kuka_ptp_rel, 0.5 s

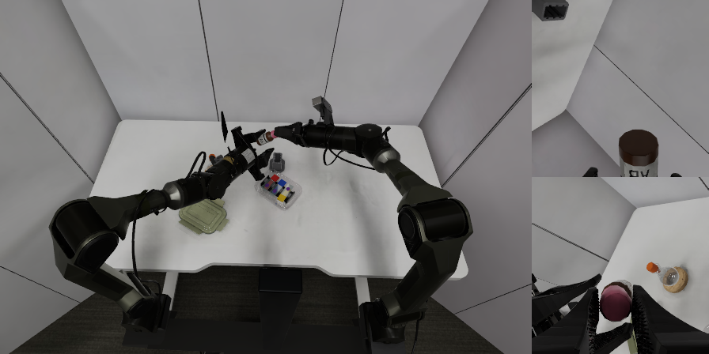R joints 16 100 -74 85 52 -51, 391 -27 298, 33 90 -29, 48 -42 -77, 20. L joints -40 88 -53 -29 -19 -103, 377 18 274, 82 -52 -25, 51 44 74, 44. Camera -162 -14 910, 56 3 -83, 5 -100 0

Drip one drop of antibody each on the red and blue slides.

R: GRIP(7.9)
L: PTP_REL {A1 0.39, A2 1.70, A3 -1.38, A4 1.42, A5 -0.11, A6 -1.30}
L: GRIP(44.2)
